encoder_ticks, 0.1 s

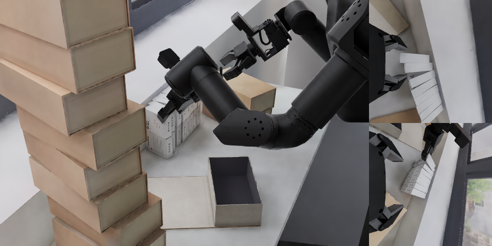R joints 22 -10 -9 -160 -19 81 -1, 352 -222 214, 78 13 -61, 17 -99 0, 107. L joints -40 14 -42 -95 78 74 51, 481 -35 151, 47 -30 -83, -54 -84 0, 69. Camera 240 1196 850, 14 -85 -50, -99 -16 0
2296,1933,1950,227,1834,2970,2042,107,1589,2202,1576,962,2941,2893,2623,69

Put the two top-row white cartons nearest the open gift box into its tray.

2296,1933,1950,227,1834,2970,2042,107,1527,2207,1502,1021,2955,2829,2592,68
